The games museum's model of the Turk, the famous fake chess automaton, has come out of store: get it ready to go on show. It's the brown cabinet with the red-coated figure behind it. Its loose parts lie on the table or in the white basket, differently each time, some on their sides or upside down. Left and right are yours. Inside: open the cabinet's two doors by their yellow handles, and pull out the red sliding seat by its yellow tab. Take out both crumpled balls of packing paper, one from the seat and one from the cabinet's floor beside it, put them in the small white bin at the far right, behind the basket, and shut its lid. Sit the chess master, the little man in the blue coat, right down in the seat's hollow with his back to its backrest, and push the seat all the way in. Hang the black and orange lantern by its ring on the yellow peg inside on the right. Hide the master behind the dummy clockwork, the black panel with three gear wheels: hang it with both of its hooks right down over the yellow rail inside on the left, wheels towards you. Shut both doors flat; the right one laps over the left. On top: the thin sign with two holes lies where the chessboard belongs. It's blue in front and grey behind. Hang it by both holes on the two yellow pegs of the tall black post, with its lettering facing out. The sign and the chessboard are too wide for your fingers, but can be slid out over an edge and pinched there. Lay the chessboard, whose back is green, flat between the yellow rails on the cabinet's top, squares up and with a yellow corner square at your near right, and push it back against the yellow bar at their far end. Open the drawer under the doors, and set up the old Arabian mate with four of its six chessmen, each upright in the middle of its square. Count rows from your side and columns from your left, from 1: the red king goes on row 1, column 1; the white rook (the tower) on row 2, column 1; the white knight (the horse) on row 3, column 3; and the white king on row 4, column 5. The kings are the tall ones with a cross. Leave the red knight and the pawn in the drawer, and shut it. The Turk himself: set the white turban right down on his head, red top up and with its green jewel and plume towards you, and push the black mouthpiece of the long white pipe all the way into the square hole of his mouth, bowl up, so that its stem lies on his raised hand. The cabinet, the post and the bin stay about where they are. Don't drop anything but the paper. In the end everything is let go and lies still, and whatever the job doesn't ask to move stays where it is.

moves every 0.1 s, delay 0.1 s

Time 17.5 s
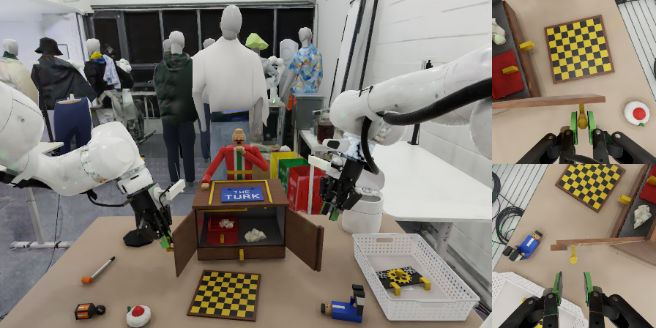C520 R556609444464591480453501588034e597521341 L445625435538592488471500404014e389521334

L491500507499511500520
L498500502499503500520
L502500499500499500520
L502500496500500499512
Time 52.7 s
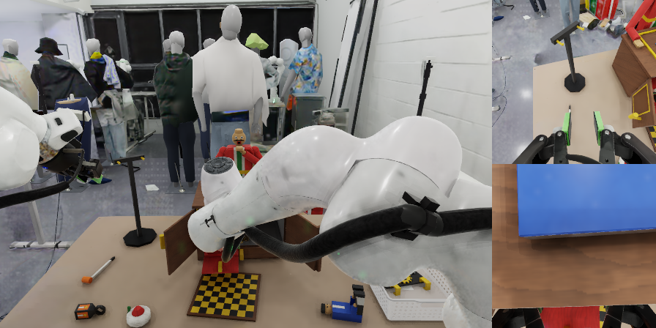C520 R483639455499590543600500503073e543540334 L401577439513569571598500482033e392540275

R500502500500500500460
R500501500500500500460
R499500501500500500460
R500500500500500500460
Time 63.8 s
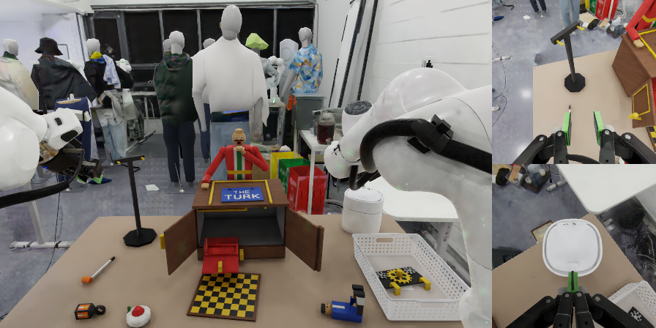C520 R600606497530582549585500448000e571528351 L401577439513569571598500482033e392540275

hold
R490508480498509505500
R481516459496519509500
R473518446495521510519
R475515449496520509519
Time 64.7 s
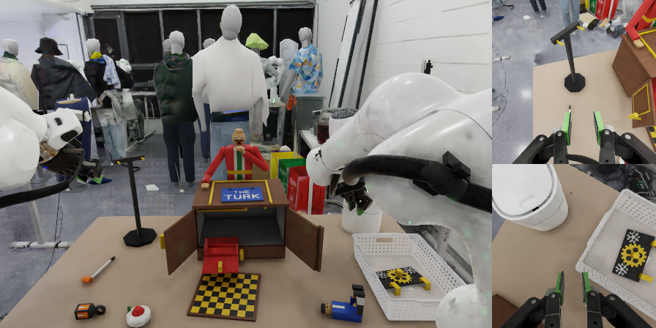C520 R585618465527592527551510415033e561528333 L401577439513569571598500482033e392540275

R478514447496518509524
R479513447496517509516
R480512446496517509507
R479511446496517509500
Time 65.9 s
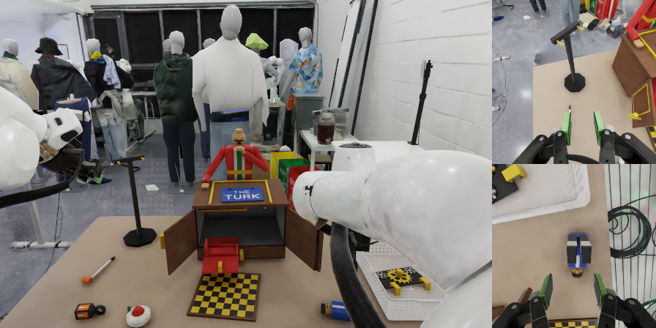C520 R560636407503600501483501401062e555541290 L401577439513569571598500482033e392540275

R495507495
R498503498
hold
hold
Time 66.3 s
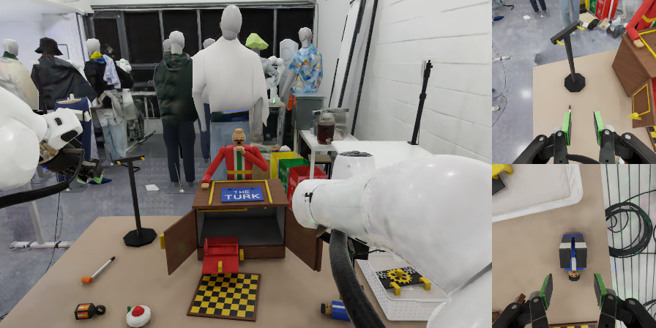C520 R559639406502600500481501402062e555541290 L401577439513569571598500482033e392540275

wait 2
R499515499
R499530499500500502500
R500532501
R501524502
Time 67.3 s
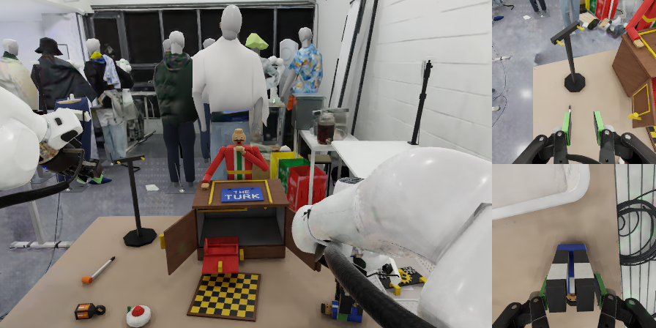C520 R559654405500600500481500402062e556536298 L401577439513569571598500482033e392540275

hold
R500500500500500500460
R500500500500500500460
R500500500500500500460
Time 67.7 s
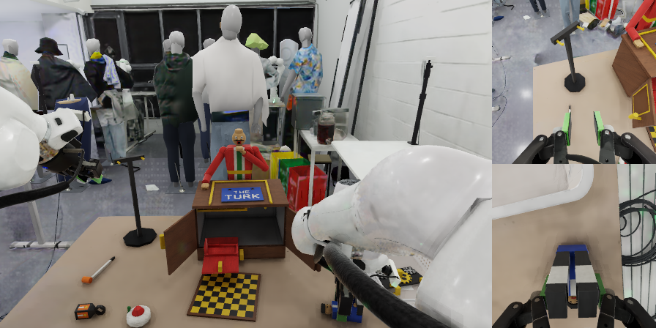C520 R559655406500600500481500402055e556536299 L401577439513569571598500482033e392540275

R500500500500500500460
R500500500500500500460
R500500500500500500461
R500500500500500500461
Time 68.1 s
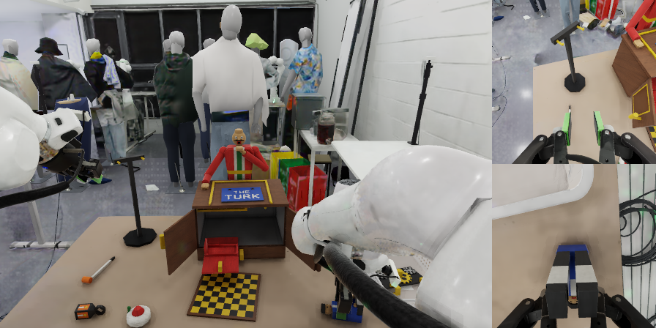C520 R559655406500600500481500402039e556536298 L401577439513569571598500482033e392540275

R500500500500500500461
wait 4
R500490500
R500479500
R500462500
R500455499
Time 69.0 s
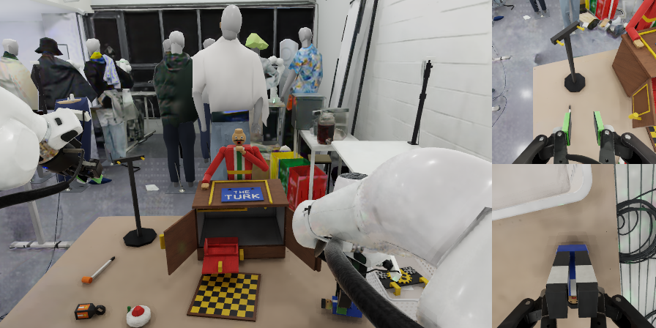C520 R558649406500600500481500402039e556538296 L401577439513569571598500482033e392540275

R501471498e500509484
R501491498e499504495
R502503499
hold
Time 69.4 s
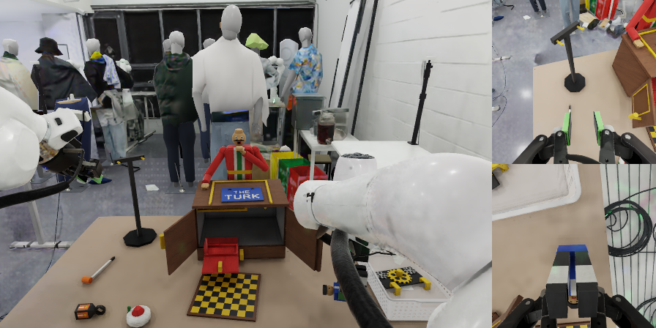C520 R559640406501600500481500402039e556540290 L401577439513569571598500482033e392540275

hold
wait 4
R478491496498498508490 L519498495499513510500
R456482492496496516490 L538495490499525521500
R445473493494495520490 L551491484499530523500
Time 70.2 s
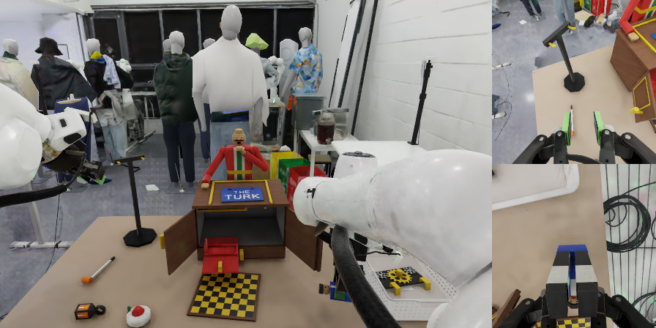C520 R553638405493600498483497402039e558539291 L406576438514571569594511469033e391540276

R451472496493495518490 L547490481499530523500
R452470500493494519490 L547491477499530522509
R451468501493494519490 L548489475499530522509
R453467501492494518490e523480529 L548490475499530521511
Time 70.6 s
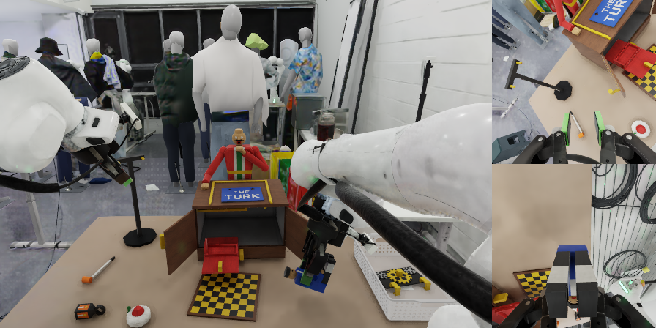C520 R531626403466593487494484402039e566532297 L427573429518577561561539432039e382540277

R454465502492494518490e523481532 L548490477499530520500
R457461505493494519490 L549489478499531519505
R459460505493494520490 L549489477499531519500
R460458505493493520490 L549489477499532519500
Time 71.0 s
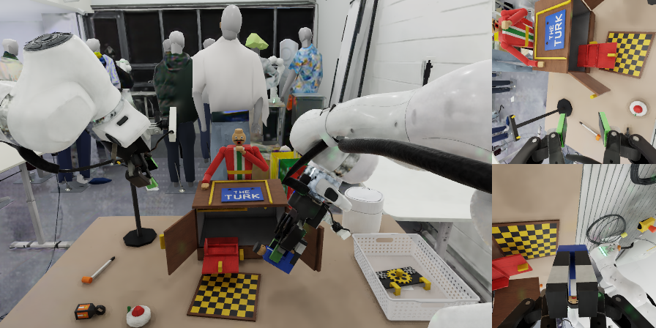C520 R512610404444578473508473404039e574525310 L448569419520583552510551414047e375536283

R462457507493493521490 L548489478499533519500
R465455508493494522490 L547489479498533518500
R467456506493495523490 L546488479498532517500
R475466503493496520490 L545487479499533517500
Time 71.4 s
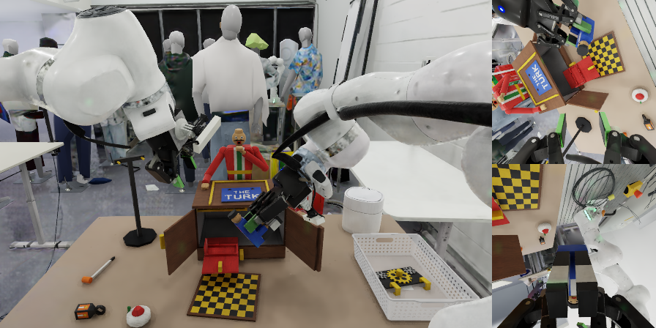C520 R495590407424550459529469409039e581521325 L471564408519590539448543426048e375528298

R484476501494498517490 L543486479499534516500
R491485500496499512490 L529501491499523511500
R493487498497499509490 L518517502499512506500
R495493498499499505490 L509522506500507503500
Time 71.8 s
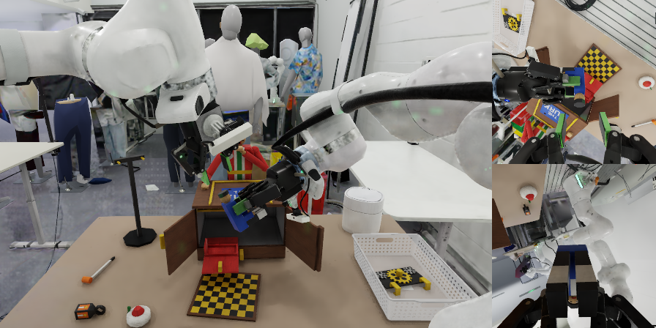C520 R490583408417532454537469412039e584521332 L485565404516594532419531450048e380524309

R498497500 L509514502500505502500
L503504500
hold
hold
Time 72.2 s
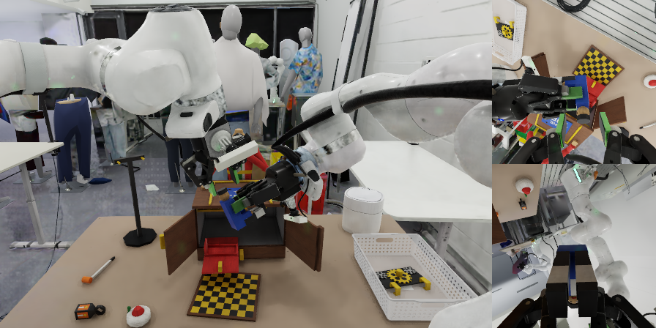C520 R490582408417530454537469413039e584521333 L488569404516594531416529454048e382523311

L499498500
hold
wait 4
L501511503
L502521506
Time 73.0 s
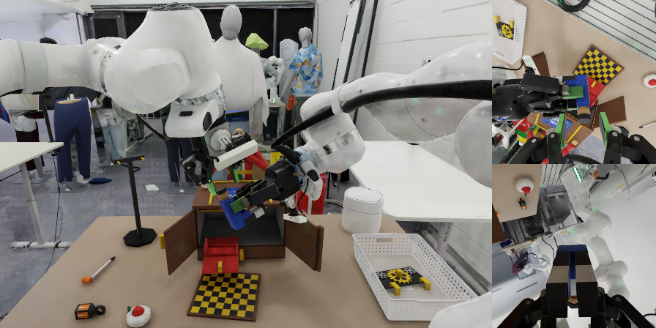C520 R490582408417530454538470412039e584521333 L487569404516594531416529454048e382523311

L503524508
L503516506
L502510504
L502509504
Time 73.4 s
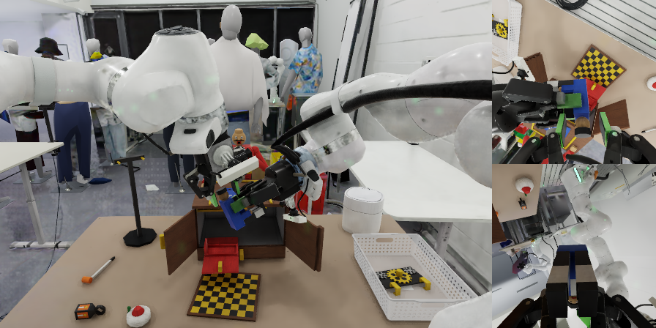C520 R490582408417530454537470412039e584521333 L488576406516594531416529454048e383523312

L503510504
L502508504
L502506503
L502506503
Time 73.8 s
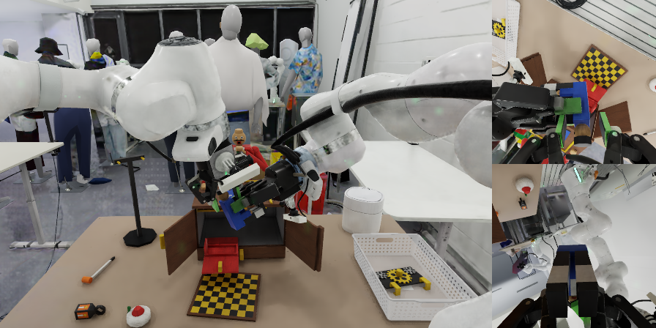C520 R490582408417530454537470412039e584521333 L489580407516594531416529454048e383523313

L502507504
L502507504
L501504502
L501501501
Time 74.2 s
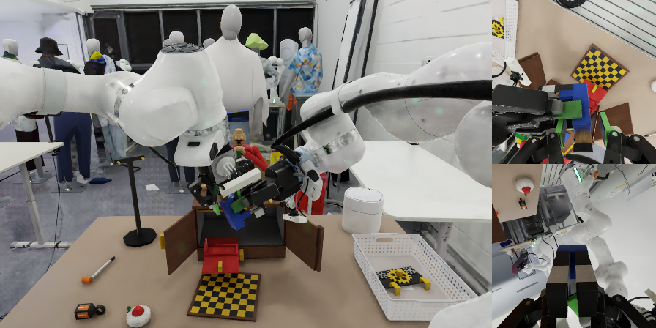C520 R490582408417530454537470412039e584521333 L489582408516594531416529454048e384522314

L501500501501501500460
L501500501501501500460
L500500500500500500460
L500500500500500500465
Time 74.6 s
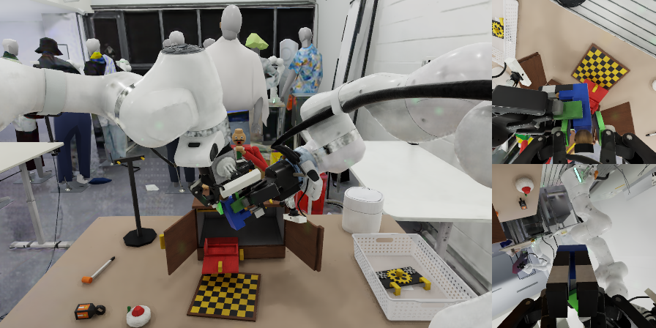C520 R490582408417530454537470412039e584521333 L489582409516594531416529454027e384522314

L500500500500500500474
L500500500500500500476
L500500500500500500476
L500500500500500500476
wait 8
R500500500500500499516
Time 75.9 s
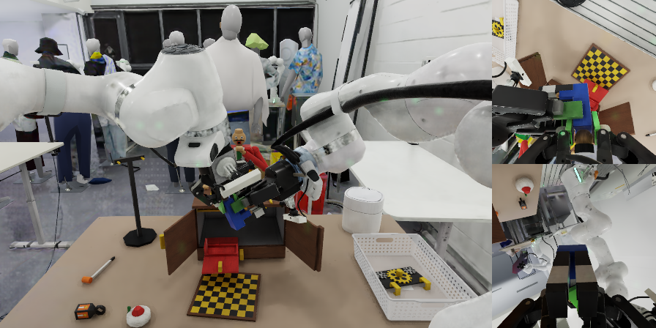C520 R490582408417530454537470412039e584521333 L489582409516594531416529454025e384522313

R500500500500500499516
R500500500500500500516
R500501500500500500511
hold
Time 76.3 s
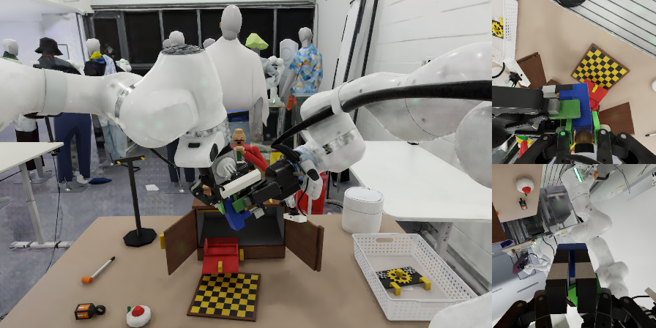C520 R490582408417531454537469412054e584521333 L489583408516594531416529454025e384522313

hold
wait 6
R507497504
R514495508
R522492511
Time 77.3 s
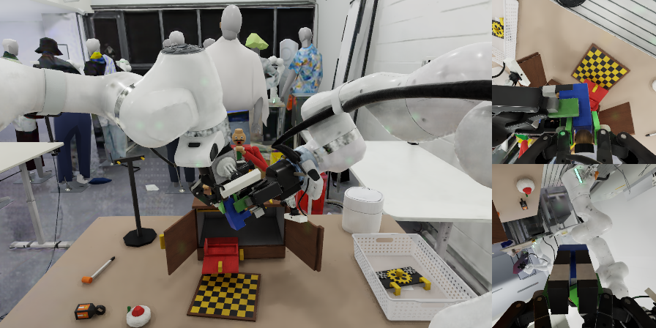C520 R492581409417531454537470412055e585521333 L489582409516594531416529454025e384522313

R522492511
R518493509
R510496504
R508497503
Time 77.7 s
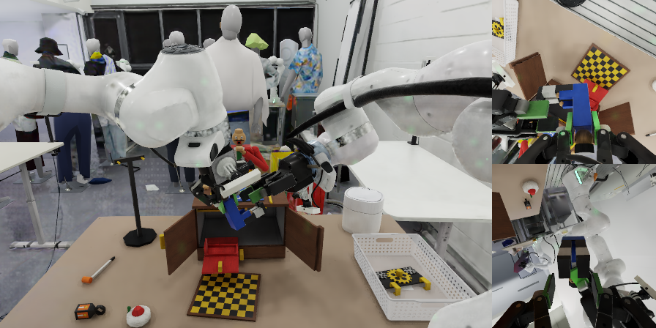C520 R499579413416531454537470412055e586521335 L489582409516594531416529454025e384522313

R509496504
R511495505
R509496504
R506498502
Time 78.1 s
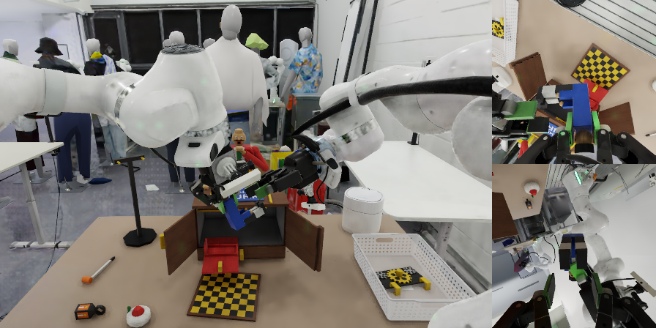C520 R502578415417531454537470412055e587521335 L489582409516594531416529454025e384522313

R506497502
R507497503
R508497503
R505498502
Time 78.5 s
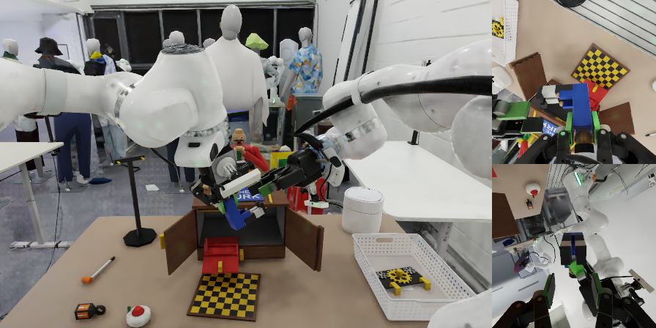C520 R504577416417531454537470412055e587521336 L489582409516594531416529454025e384522313

R502499500
hold
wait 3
R521493505509494496500
R542487511519488493500
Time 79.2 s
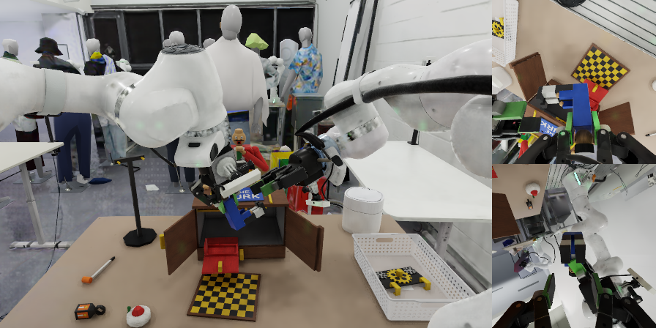C520 R507577416419534453539473412055e588521337 L489582409516594531416529454025e384522313

R549490512523485491500
R541503505522484491500
R534515500522483491500
R536512501522484491500
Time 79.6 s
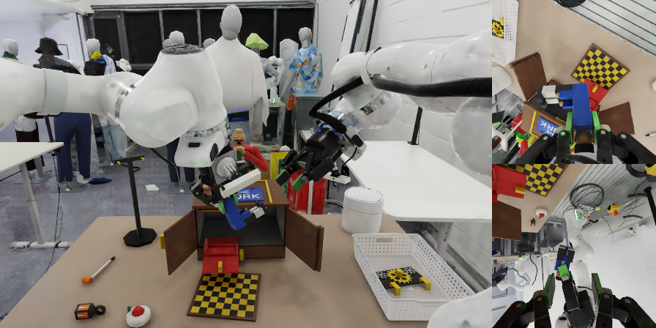C520 R526576420436561452558497418055e588521336 L489582409516594531416529454025e385522314

R538510499521483491500 L498513519503504503490
R538510498521482492500 L496526538506509506490
R533504497518484493500 L492537548506510508490
R529500495515487494500 L488534544506510508490
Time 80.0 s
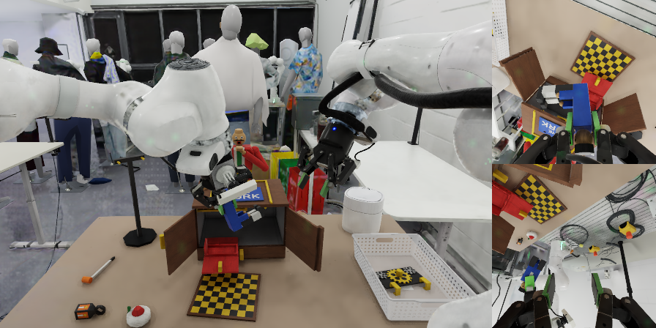C520 R541579420456581460577511437055e586521330 L487592421512593536410525465025e388522319

R520498494511490495500 L484531538507510509490
R515499495508493497500 L482534537507511510490
R507501498504496499500 L483539537507511511490
R503502500 L483537538507512512490
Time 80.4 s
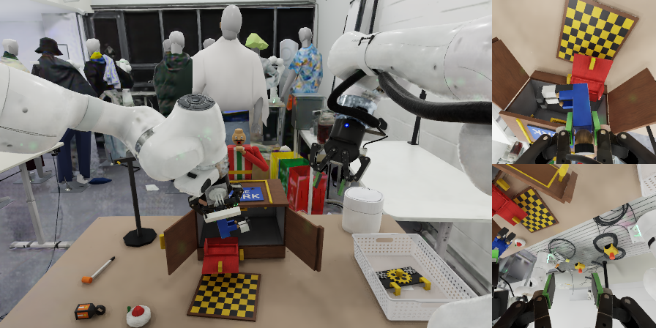C520 R548578418464587466584514447055e583521324 L481606437504590543403513482025e394521327

L481531540506511511490
L481525542505510510490
L487521529503506506490
L495520513502502502490
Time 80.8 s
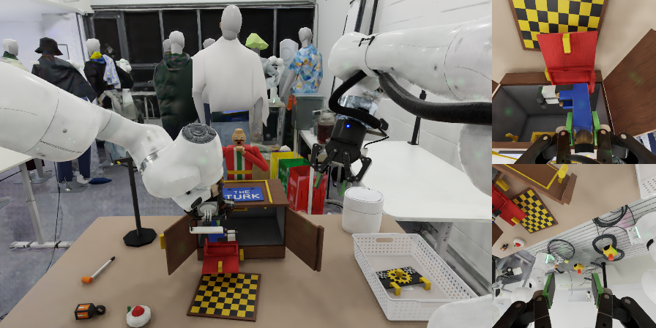C520 R548579418464587466584514447055e583521324 L473619453498587549400500496025e399522337

L499514502
L496510503501501501490
L497505503
L499502501
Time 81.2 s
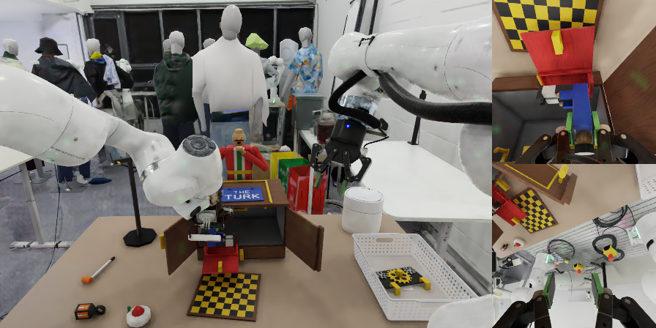C520 R548579419464587466584514447055e583521324 L473623454498586550400499497025e401522340

hold
hold
hold
hold
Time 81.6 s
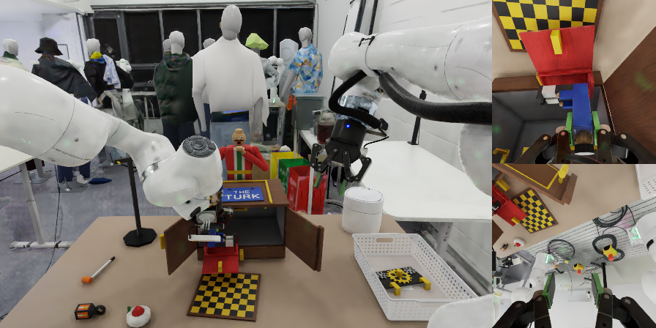C520 R548579419464587466584514447055e583521324 L473623454498586550400499497025e401522340

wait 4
L499505501
L499511501
L500513502
L501512502
L500508502
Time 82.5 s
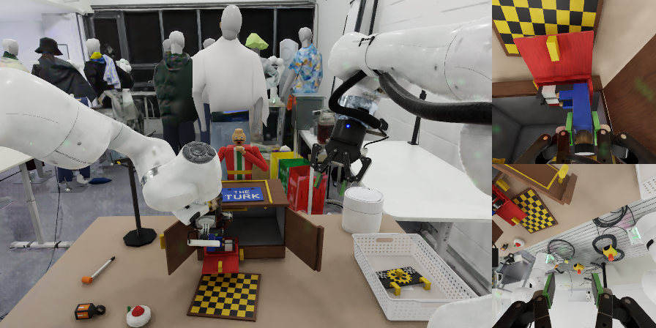C520 R548579419464587466584514447055e583521324 L472627454497587550400499497025e402523342

L500507501
L500506502
L500506502
L500504501
